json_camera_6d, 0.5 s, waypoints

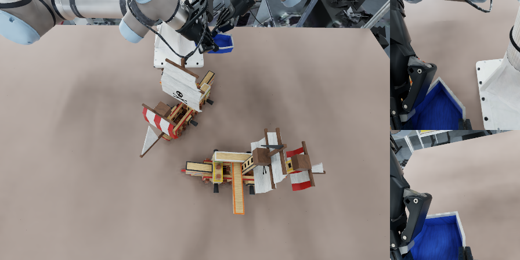R 77 -313 677, 68 19 70, 1 96 -27, 5. L 75 -389 713, -65 46 61, -7 -83 56, 4. Camera 704, 5 -42 -91
{"right": {"position": [0.077, -0.313, 0.677], "rotation": [0.730, -0.192, -0.656, 0.011, 0.963, -0.269], "gripper": 0.005}, "left": {"position": [0.075, -0.389, 0.713], "rotation": [-0.761, -0.320, -0.564, -0.066, -0.827, 0.558], "gripper": 0.004}}

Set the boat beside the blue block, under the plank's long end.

{"right": {"position": [0.077, -0.313, 0.676], "rotation": [0.730, -0.191, -0.656, 0.012, 0.964, -0.267], "gripper": 0.000}, "left": {"position": [0.075, -0.389, 0.713], "rotation": [-0.761, -0.322, -0.563, -0.064, -0.827, 0.559], "gripper": 0.024}}
